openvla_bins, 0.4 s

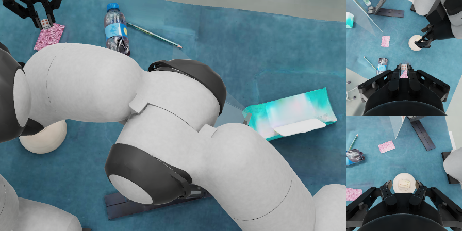R -309 -3 1193, 40 39 83, -18 92 -35, 72. L -277 -206 1149, 10 60 79, -95 30 -11, 16. Camera 1219, 0 -36 -93

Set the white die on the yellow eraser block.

161 127 102 132 109 136 216 128 128 128 128 128 128 1
